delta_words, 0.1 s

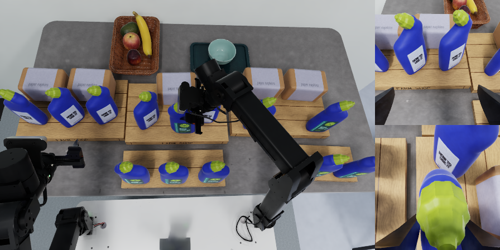R 29 724 330, -53 84 6, 2 -6 100, 36. L -300 639 194, -2 62 78, 100 1 2, 87. Camera 932, 5 93 37, 100 -6 0

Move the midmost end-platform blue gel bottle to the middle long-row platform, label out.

R left 11 up 7 near 9 tipnear 2 ccw 2 tipleft 4 close 36 L right 0 open 1
